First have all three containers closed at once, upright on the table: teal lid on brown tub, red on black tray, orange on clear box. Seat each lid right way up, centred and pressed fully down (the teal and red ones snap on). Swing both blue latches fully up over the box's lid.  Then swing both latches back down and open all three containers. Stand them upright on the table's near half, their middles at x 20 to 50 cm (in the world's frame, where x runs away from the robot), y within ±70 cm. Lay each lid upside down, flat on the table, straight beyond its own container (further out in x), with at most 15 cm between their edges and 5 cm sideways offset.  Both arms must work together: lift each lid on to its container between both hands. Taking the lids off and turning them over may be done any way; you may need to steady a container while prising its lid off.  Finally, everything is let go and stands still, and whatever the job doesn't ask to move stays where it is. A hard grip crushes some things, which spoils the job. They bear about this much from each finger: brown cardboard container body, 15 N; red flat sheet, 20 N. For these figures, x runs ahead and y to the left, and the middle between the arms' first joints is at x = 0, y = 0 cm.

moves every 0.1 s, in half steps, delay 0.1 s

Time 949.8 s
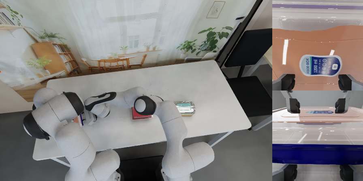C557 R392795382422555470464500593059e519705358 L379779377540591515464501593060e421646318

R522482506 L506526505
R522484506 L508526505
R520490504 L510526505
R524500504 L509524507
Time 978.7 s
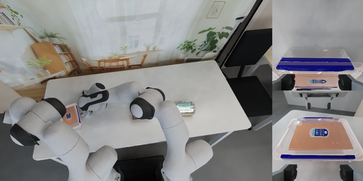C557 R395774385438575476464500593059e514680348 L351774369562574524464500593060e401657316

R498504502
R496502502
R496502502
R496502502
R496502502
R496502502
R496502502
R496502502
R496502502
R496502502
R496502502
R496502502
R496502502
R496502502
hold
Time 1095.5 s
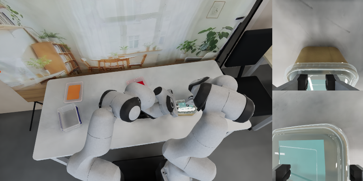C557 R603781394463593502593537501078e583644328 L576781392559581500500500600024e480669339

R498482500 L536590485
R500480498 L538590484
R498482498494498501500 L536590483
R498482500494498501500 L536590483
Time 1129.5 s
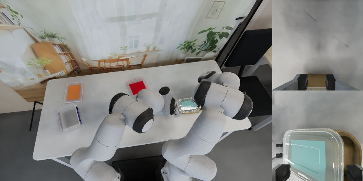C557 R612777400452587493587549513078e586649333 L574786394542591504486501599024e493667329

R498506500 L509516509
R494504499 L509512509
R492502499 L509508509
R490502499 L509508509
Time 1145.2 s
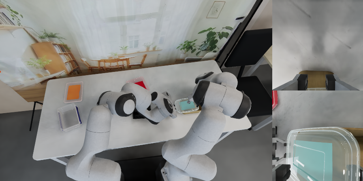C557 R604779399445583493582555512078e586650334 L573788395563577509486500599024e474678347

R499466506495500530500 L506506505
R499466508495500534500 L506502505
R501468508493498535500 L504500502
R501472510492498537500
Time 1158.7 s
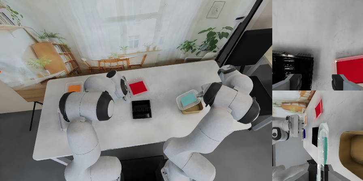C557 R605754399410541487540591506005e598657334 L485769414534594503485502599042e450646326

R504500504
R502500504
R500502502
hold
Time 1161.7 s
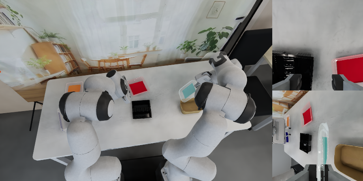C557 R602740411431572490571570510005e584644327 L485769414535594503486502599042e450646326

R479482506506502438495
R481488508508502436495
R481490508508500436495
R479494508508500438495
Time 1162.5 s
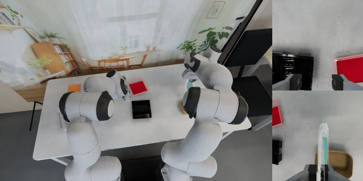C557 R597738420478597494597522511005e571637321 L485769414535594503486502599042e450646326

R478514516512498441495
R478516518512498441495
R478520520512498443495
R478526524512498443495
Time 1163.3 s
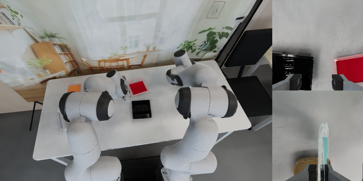C557 R590745428540592500591460510005e563639326 L485769414535594503486502599042e450646326

R480578544511496447495
R482586544509496451495
R484590543509496453495
R488586539506496458495
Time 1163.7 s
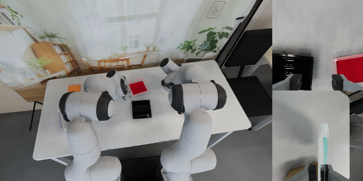C557 R587756432562578504578438508005e559645335 L485769414535594503486502599042e450646326

R491586533505496468495
R495580530504496476495
R498572526504496482495
R498560522504496484495
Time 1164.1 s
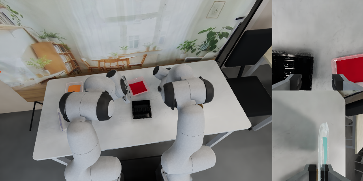C557 R586769435573568505568427506005e554654345 L485769414535594503486502599042e450646326

R498544518503494488495
R496536516503494490495
R497528512503494494495
R497524510502494496495
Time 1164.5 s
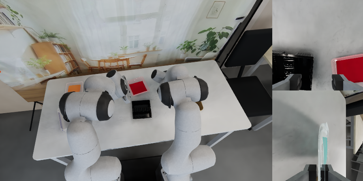C557 R586777437576564505564423506005e552659350 L485769414535594503486502599042e450646326

R497522508502494496495
R495516508502494498495
R495518508
R493518507
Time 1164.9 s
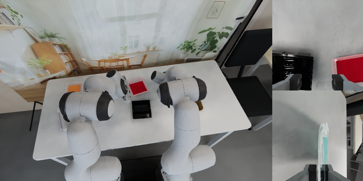C557 R586780437577563505563423505005e551662352 L485769414535594503486502599042e450646326

R495522508502494498495
R495520506502494498495
R495516506502494498495
R493510507500494500495
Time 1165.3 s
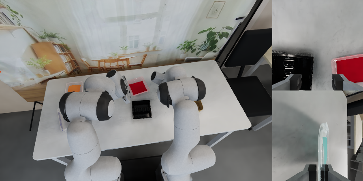C557 R586781437578563505563422505005e551663353 L485769414535594503486502599042e450646326

R493508505500494500495
R493508505500494500495
R494508503500494500495
R494506503500494500495
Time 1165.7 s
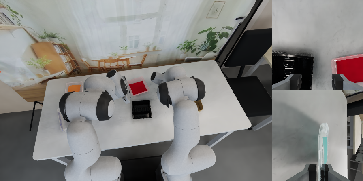C557 R586782437578563506562422505005e551663353 L485769414535594503486502599042e450646326

R494506503
R496504504
R496504502
R498504502
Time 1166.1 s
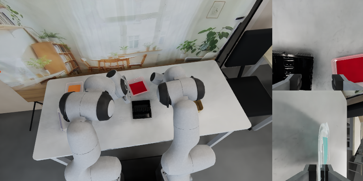C557 R586782438578562507561421507005e550664353 L485769414535594503486502599042e450646326

hold
hold
hold
hold
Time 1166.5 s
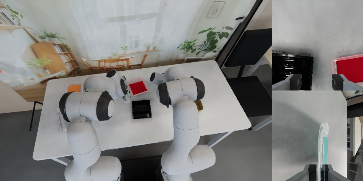C557 R586782438578562508562422507005e550664353 L485769414535594503486502599042e450646326

R500502498500500502527
R500502498500500502527
R502502498500500502523
R504496496
R504492498
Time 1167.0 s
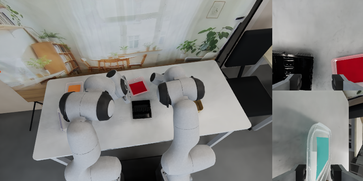C557 R585784438577563508563423507033e551664354 L485769414535594503486502599042e450646326

R502492498
R500492498
R500492498
R500492498
R498502498499500508500
R496514498498500518500
R494526497497500528500
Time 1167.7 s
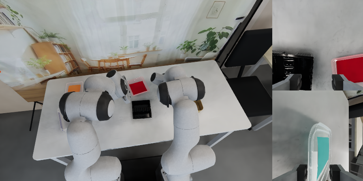C557 R585784438576564508564423507031e551664354 L485769414535594503486502599042e450646326

R495532493495502532500
R495532491493502531500
R493530491491500529500
R491524491492498521500
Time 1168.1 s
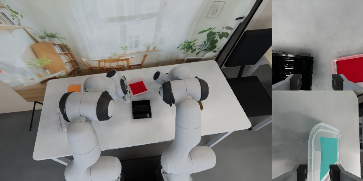C557 R585787439567574508573432506031e555664354 L485769414535594503486502599042e450646326

R489524491492498519500
R489526491492498519500
R489524491492498517500
R493526491492498517500
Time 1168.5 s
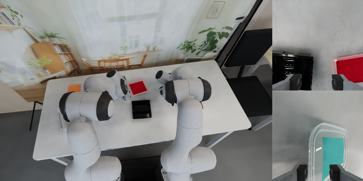C557 R584789439561579507579439506031e558664354 L485769414535594503486502599042e450646326

R493528493494498520500
R495526493494498518500
R495522493495498512500
R495518493493498507500
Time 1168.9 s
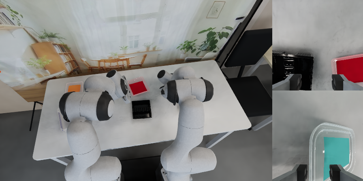C557 R584791438555583507583444507031e560664354 L485769414535594503486502599042e450646326

R493516493493498505500
R493516493493498505500
R495514493493498505500
R496514496
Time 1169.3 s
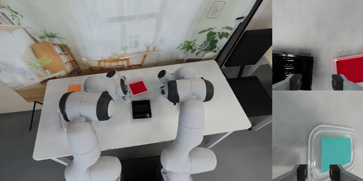C557 R584792438554584506584446508031e561664354 L485769414535594503486502599042e450646326

R498510498
R500506500
hold
hold
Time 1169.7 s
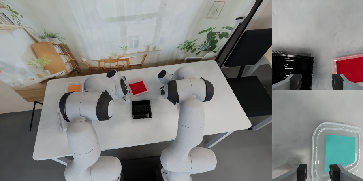C557 R583793437552585505584447509031e561665355 L485769414535594503486502599042e450646326

R500498504
R500498504
hold
hold
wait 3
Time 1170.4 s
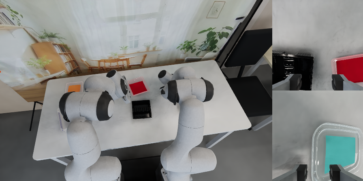C557 R583793438552585505585447509031e561665355 L485769414535594503486502599042e450646326

hold
R492498497
R484496496
R474490496
R466482495500502502500
R471450493499502512511
R479418492498502520511
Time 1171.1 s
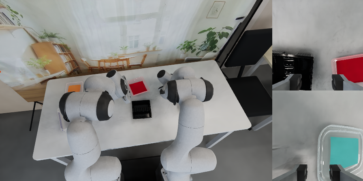C557 R580793438550586505586449509033e561664354 L485769414535594503486502599042e450646326

R487390491497500528506
R496374484497500530500
R498372476495500532500
R495376469495498534500
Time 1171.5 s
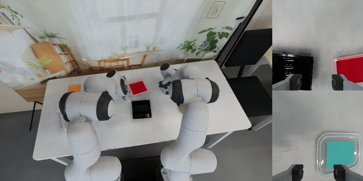C557 R577781441537593505592463508042e564658349 L485769414535594503486502599042e450646326

R493412465494498522500
R493448463493498511500
R491480463494500501500
R489496465494500499500
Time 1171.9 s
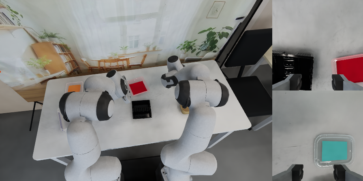C557 R578768441525597505596474509042e568651342 L485769414535594503486502599042e450646326

R493500469494500499500
R495496473
R498492478
R500490484
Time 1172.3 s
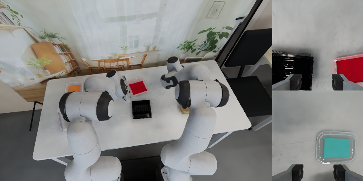C557 R577769439525597503596475510042e568651342 L485769414535594503486502599042e450646326

R501490490
R500494496
hold
hold
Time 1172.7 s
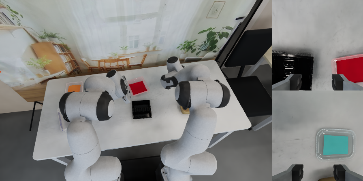C557 R577767437525597502596474510042e567649340 L485769414535594503486502599042e450646326

R500504504
R500504504
R500504504
R500504504
R500504504
R500504504
R500504504
R500504504
R500504504
R500504504
R500504504
R500502504
R499500506
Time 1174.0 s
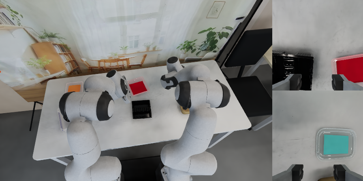C557 R576767436525597502596475510042e567649340 L485769414535594503486502599042e450646326

R499500506
R500500504
hold
hold
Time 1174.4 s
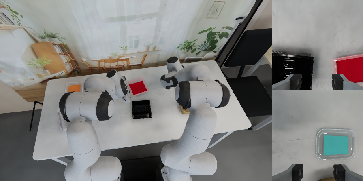C557 R577767437525597502596475510042e568649340 L485769414535594503486502599042e450646326

hold
R499496492499496510500 L470496503
R500494484496494522500 L441490508
R502494482496492526500 L429490509
R508490475497490530500 L413484508
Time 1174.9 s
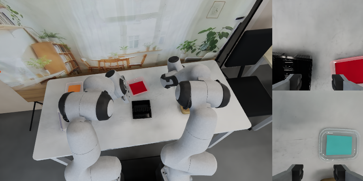C557 R575768437520598501597480511042e569649340 L482769415535594504485502599042e449646326

R509488469497490532500 L407480505
R505488466499490528500 L421478503
R504486462499490530500 L419474502
R502482458499488532500 L417472504498506500500
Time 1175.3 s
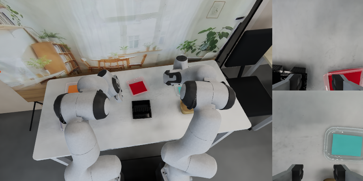C557 R576768435503600499599497515042e573649338 L469769417534594505483501599042e445646326

R502482460499490528500 L427472505498506500500
R504480456499488528500 L421472506498506500500
R504480454500490526500 L423472507496506500500
R502480456498490526500 L425474505496508500500
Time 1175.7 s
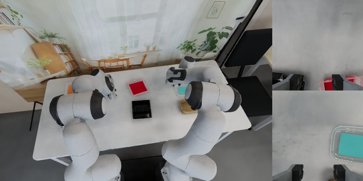C557 R576767433489599499598511519042e577649337 L459767418534594506483500598042e443645325

R502482460498492516500 L445478503496508500500
R501484464499492514500 L452480501496508500500
R499486464499494512500 L460482500496508500500
R499486464499494512500 L462482500496508502500
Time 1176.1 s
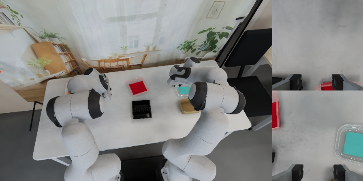C557 R576766430476597498594524523042e581648334 L449766419534594506482501598042e440645324

R503486464499494510500 L462482500498508502500
R505488466497496508500 L466484501498508502500
R505488468497496506500 L468484499496508500500
R503488468497496506500 L470484499496508500500
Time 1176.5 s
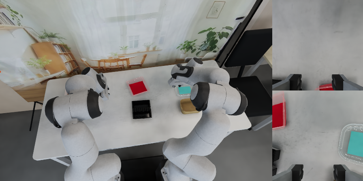C557 R576765429470595498592530525042e582648334 L445765420534594506482500598042e439645324

R503488470497496506500 L472484499496508500500
R503488470497496506500 L472486499496508502500
R505490472 L478488500496508502500
R504490474 L482488498496508502500
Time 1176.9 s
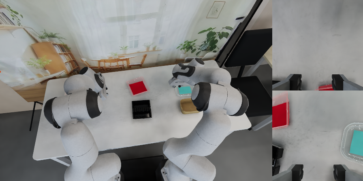C557 R576765428466594497591534526042e583648333 L442764420534594506482500598042e438645324

R504490476 L488488499496508500500
R502492476 L488490497496508500500
R502492478 L490490497496508500500
R504492482 L490490497496508502500
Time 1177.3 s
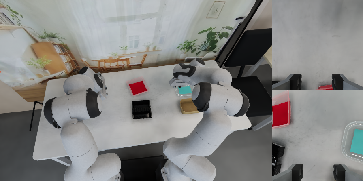C557 R576764427465594496590534526042e583647332 L442764420534594506483500599042e438645324

R501494488 L490490499496506502500
R500496496 L492492499
L496496500
hold
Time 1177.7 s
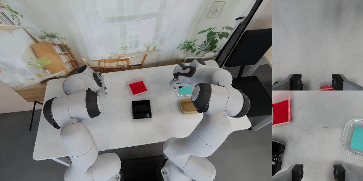C557 R576763425466594496590534526042e582646331 L441763420534594503486502599042e438645324

R500504504
R500504504
R500504504
R500504504
R500504504
R500504504
R500504504
R500504504
R500504504
R500504504
R502502504
R502502504
R502500504
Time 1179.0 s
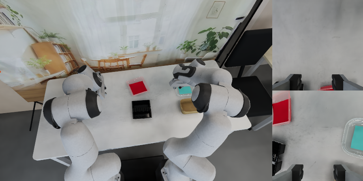C557 R576763424466594496590534526042e582646331 L440763420534594503486502599042e438645324

R502500504
R502500504
hold
hold
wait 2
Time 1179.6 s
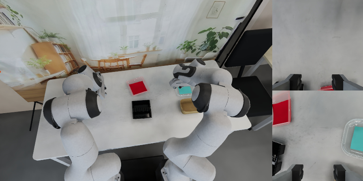C557 R576763425466594496590534526042e583646331 L440763420534594503486502599042e438645324

hold
hold
hold
hold
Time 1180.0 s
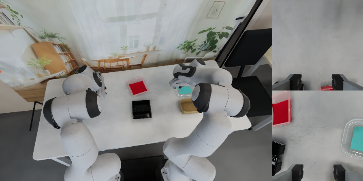C557 R576763425466594496590534526042e583646331 L440763420534594503486502599042e438645324

hold
hold
hold
hold
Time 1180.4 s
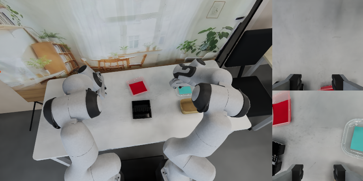C557 R576763425466594496590534526042e583646331 L440763420534594503486502599042e438645324

hold
hold
hold
hold
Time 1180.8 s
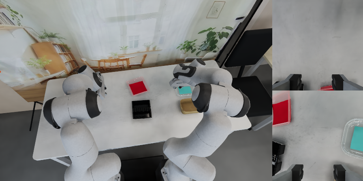C557 R576763425466594496590534526042e583646331 L440763420534594503486502599042e438645324

done
